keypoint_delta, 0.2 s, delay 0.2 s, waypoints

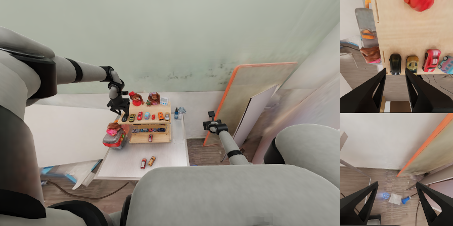R 342 629 520, 14 68 72, 98 -22 2, 89. L -282 405 418, 0 100 2, 100 0 0, 44. Base. Camera 693, 0 69 72, 100 0 0

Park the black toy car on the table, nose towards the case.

R500500500500499501500499501 L502515500501501496492499496 B500500500
